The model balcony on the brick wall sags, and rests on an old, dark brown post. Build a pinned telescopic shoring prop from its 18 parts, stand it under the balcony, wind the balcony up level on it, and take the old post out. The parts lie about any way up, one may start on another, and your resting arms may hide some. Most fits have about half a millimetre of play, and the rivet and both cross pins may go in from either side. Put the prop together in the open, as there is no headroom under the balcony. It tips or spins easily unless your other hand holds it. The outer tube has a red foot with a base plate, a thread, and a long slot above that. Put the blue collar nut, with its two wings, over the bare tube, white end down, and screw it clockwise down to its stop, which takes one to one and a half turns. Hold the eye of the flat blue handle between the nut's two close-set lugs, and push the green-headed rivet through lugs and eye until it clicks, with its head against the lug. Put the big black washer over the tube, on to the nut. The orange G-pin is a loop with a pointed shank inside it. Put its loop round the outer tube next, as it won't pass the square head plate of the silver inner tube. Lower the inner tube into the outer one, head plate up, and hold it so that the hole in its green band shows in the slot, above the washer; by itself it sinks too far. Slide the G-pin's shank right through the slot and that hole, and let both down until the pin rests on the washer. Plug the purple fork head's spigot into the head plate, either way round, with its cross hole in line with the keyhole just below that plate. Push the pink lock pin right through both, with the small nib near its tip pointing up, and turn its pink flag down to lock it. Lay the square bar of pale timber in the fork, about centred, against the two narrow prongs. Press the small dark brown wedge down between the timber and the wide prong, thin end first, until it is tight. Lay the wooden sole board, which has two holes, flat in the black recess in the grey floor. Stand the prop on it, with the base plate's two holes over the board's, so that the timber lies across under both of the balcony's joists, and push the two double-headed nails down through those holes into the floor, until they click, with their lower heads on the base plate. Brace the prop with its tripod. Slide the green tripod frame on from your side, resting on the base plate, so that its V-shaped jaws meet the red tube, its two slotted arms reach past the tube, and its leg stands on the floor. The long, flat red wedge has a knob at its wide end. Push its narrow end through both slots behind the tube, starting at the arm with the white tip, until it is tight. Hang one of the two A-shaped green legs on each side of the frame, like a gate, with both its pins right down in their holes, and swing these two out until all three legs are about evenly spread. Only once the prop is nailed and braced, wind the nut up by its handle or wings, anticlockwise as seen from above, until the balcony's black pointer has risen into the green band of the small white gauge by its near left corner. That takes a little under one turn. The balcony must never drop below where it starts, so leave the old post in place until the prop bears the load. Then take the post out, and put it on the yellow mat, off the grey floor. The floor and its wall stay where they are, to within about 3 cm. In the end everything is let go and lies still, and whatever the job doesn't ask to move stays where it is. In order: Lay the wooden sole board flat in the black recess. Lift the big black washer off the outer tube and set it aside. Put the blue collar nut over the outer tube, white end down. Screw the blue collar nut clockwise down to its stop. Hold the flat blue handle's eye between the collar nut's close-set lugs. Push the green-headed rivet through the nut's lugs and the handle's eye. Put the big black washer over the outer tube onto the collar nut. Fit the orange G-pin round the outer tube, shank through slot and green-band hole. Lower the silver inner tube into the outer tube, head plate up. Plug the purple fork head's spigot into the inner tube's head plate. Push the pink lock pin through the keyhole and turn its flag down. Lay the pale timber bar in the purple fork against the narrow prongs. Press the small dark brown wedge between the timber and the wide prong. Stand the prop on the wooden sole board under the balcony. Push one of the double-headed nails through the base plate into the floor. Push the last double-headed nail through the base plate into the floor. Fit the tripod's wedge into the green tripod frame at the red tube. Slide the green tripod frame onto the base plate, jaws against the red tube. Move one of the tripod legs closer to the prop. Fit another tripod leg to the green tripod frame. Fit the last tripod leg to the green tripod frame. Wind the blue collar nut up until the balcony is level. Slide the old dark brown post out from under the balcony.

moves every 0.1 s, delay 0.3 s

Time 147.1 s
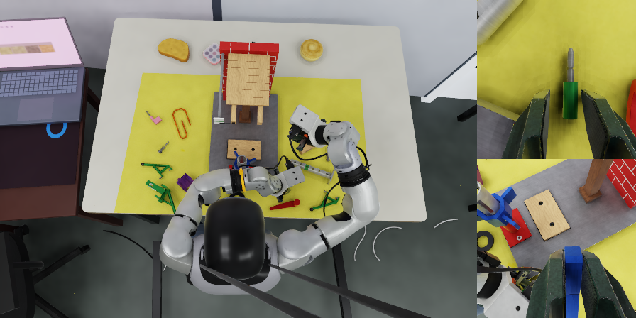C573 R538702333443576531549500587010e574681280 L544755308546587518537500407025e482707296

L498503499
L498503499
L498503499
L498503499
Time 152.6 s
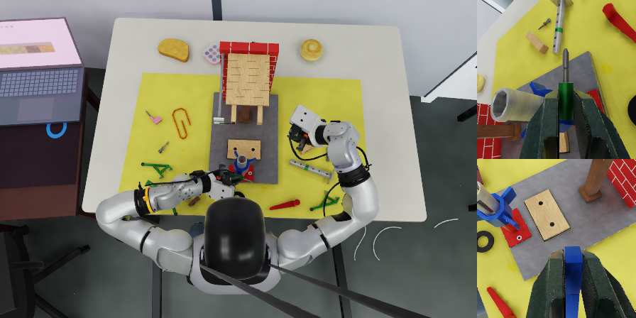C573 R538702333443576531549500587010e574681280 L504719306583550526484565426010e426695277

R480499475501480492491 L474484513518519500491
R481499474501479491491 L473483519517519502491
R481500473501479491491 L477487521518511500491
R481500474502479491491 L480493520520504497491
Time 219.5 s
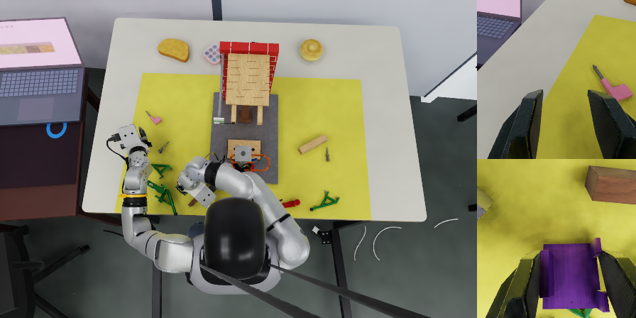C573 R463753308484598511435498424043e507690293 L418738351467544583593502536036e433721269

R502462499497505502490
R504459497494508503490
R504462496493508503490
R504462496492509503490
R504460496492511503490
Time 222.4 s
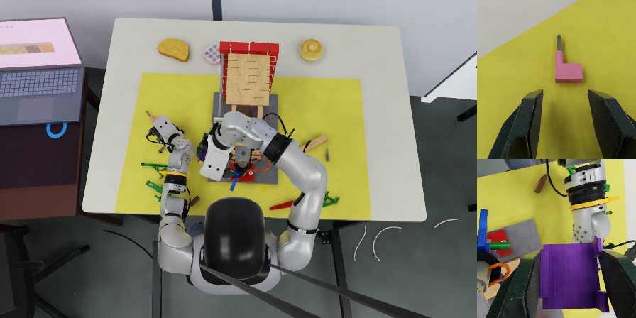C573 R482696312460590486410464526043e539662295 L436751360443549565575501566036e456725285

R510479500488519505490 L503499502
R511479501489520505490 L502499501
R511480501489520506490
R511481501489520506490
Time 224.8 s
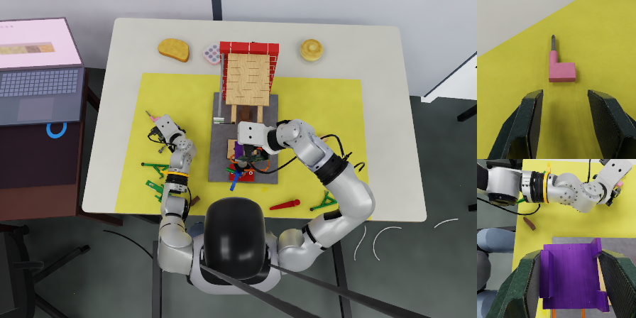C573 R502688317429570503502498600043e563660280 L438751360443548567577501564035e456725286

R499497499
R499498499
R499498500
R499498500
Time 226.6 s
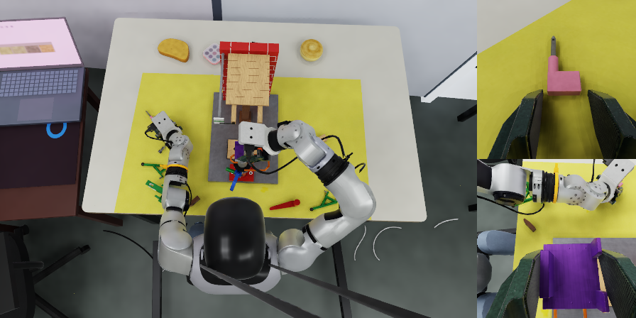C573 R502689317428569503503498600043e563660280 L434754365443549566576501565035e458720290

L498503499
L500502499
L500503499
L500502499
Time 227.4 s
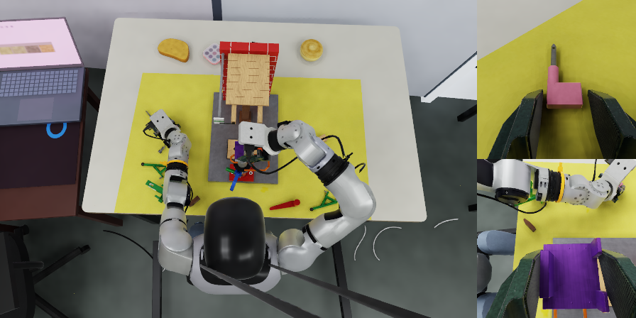C573 R502689317428569503503498600043e563660280 L432754367443548566576500565035e459717294

L500502499
L500502499
L500502499
L500502499
L500502499500500500465
L500501499500500500465
L499501498500500500475
L499501498500500500475
L499501499500500500475
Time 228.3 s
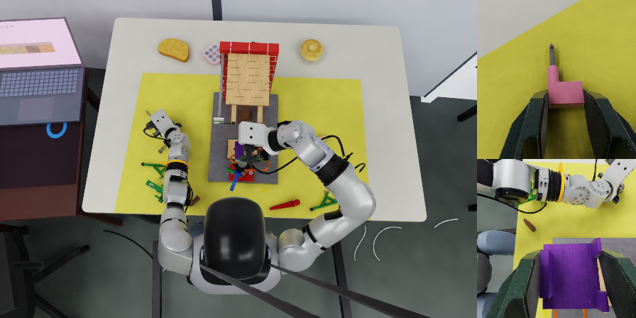C573 R502689317428569503503498600043e563660280 L433754367443548567576500565026e459717293

hold
hold
hold
hold
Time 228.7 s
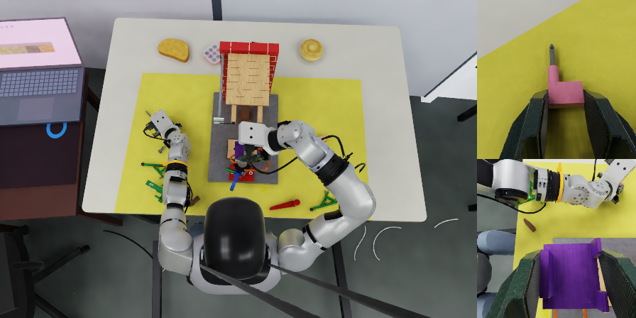C573 R502689317428569503503498600043e563660280 L433754367443548567576500565026e459717293

L501487499499501500490
L502474498499503500490
L511467495501511499490
L520461496505519499490
L526460496507524498490
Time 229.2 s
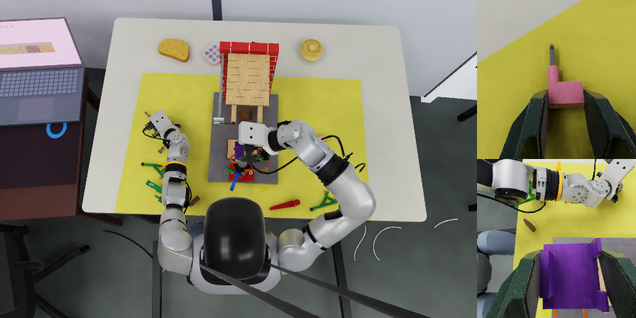C573 R502689317428569503503498600043e563660280 L432754365443550565576503565026e457719291

L528462495506525498490
L529465493506525498490
L528466492505525497490
L527467491505525497490
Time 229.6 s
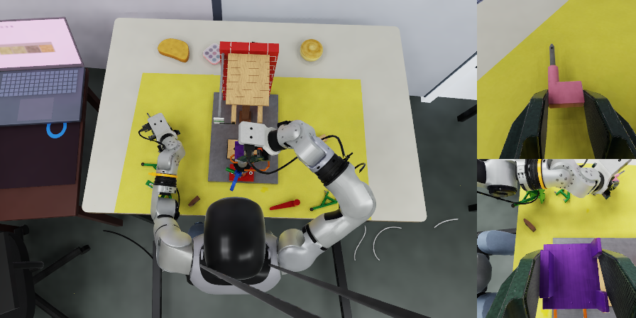C573 R502689317428569503503498600043e563660280 L435748360456552573587505549026e449724283

L525468490505525497490
L524468489505524497490
L524468489505524496490
L524468488505524496490
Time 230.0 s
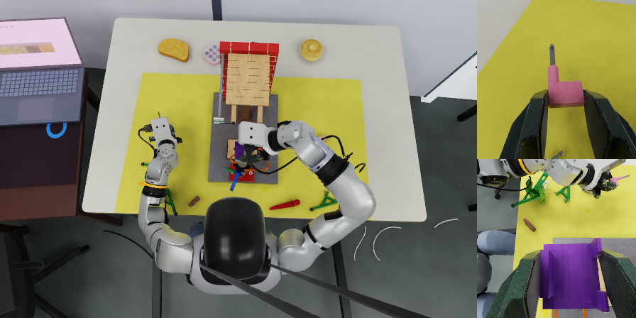C573 R502689317428569503503498600043e563660280 L443741356481553583598504521026e441723278

L523468487505523496490
L523468487505523496490
L522467487505523496490
L522468487505523497490
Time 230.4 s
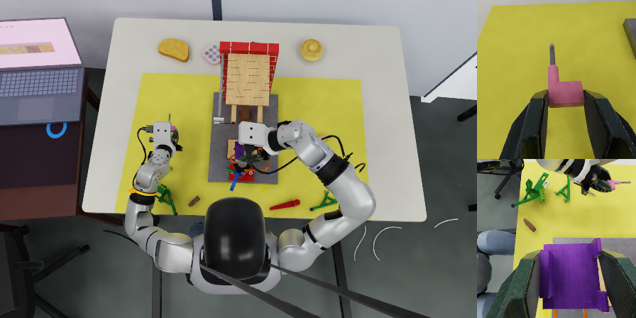C573 R502689317428569503503498600043e563660280 L450735350506554584600502492026e434719274

L522468487505524497490
L522468486505524497490
L521467486506523496490
L522466487506523497490
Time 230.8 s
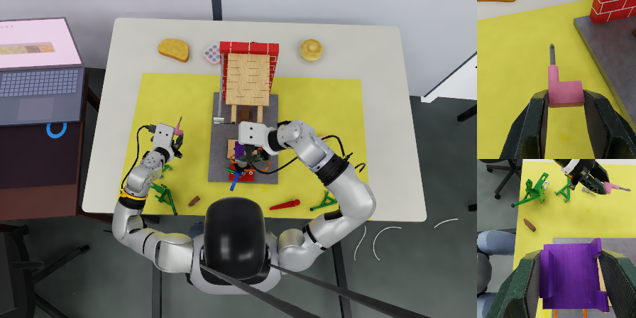C573 R502689317428569503503498600043e563660280 L458728344531554578593500464026e428713271

L521465487506524497490
L520467487506524498490
L518469487505523498490
L519470487505523498490
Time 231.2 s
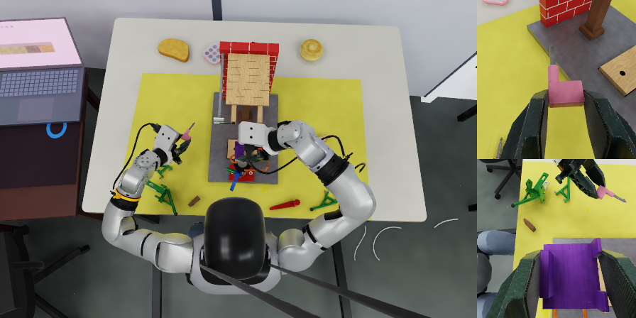C573 R502689317428569503503498600043e563660280 L465722338554553565579496439026e425707270

L518470486505523498490
L518472485505523498490
L517473485505523498490
L517474485505523498490
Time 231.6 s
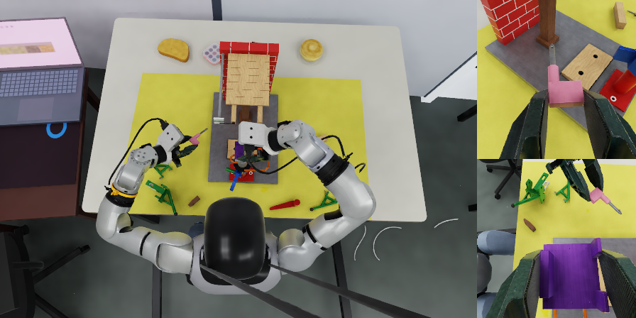C573 R502689317428569503503498600043e563660280 L472715332571552547558495419026e424701272

L516476485505522498490
L510482491505515498490
L510485491505514498490
L510485492505514498490
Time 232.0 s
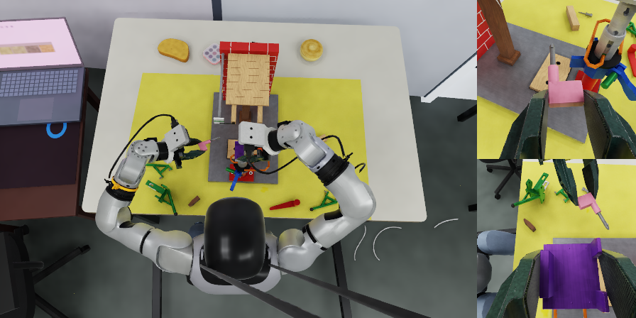C573 R502689317428569503503498600043e563660280 L479709326582551528535494407026e425697275

L511484492505515498490
L506487496505509498490
L505490496505508498490
L505490496505508498490
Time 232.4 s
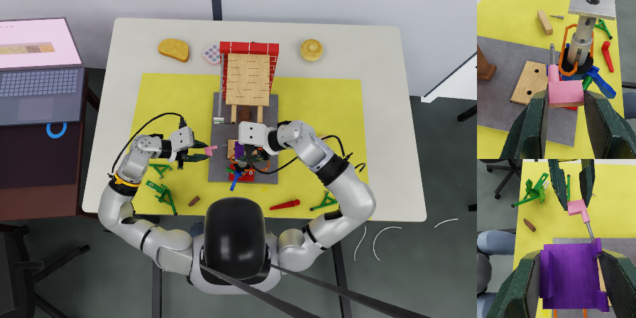C573 R502689317428569503503498600043e563660280 L483706321586550509514493401026e427696279

L506490496506509498490
L506491497506508498490
L506491496506508498490
L506491496505508497490
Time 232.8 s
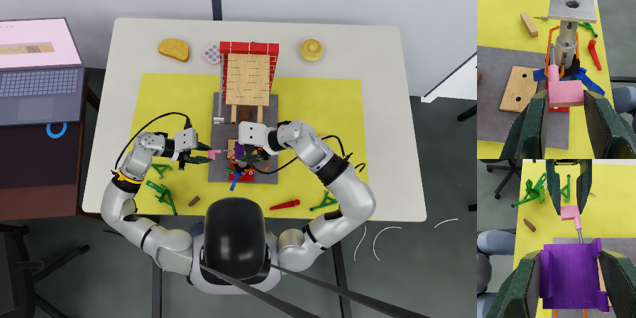C573 R502689317428569503503498600043e563660280 L486706318587550500504493400026e428697281

L504490499505506497490
L502489501506503498490
L501489503506501498490
L500489502506501498490
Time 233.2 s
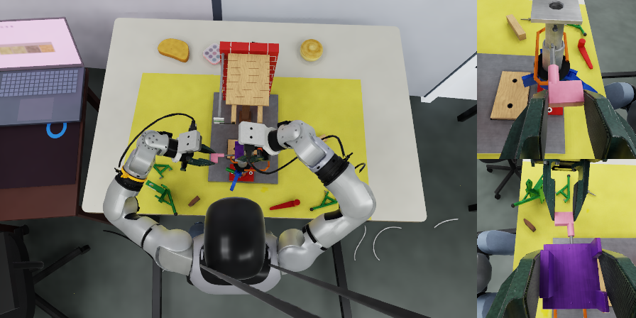C573 R502689317428569503503498600043e563660280 L487707316587549493496492400026e429697282

L500489503506501498490
L500489503506501498490
L500490502505500498490
L500494501503500498490
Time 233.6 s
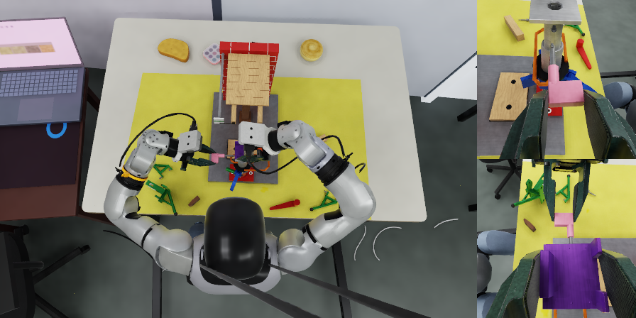C573 R502689317428569503503498600043e563660280 L488707316587549492495493400026e429697282

L500496500
hold
hold
hold
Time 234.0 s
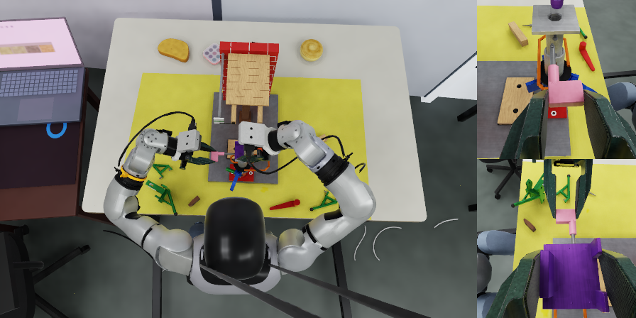C573 R502689317428569503503498600043e563660280 L488704317587548494494497400026e429697282

R499503501
R499505502498499501490
R499505501
R499503501
R500502500
R500502500
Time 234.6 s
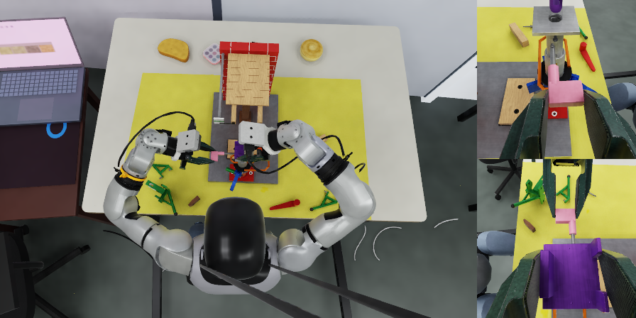C573 R502689317427568503503499600043e563660280 L488704317588548494494498400026e429697282

R501502500
R501502500
R500502500
hold
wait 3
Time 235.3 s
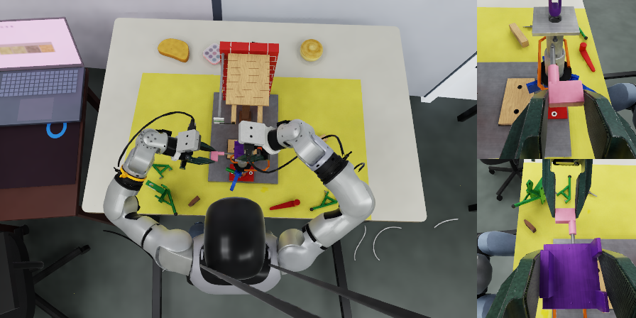C573 R502690317427568502502500600043e563661281 L488704317588548494494498400026e429697282

R500502500
R500504500
R500506499
R500507499
R500506499
R500505500500499500490
R500503500
R500502500
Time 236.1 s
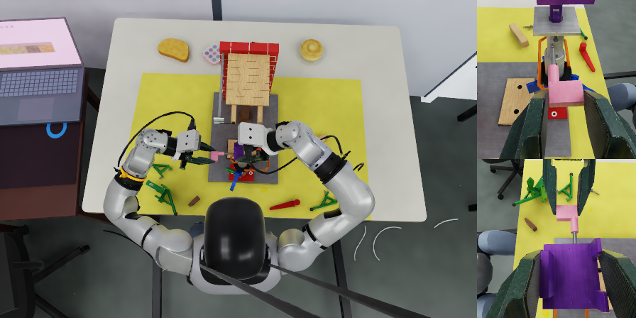C573 R502692317427568501502500600043e563661281 L488704317588548494494498400026e429697282

hold
hold
R500505500
R500509500
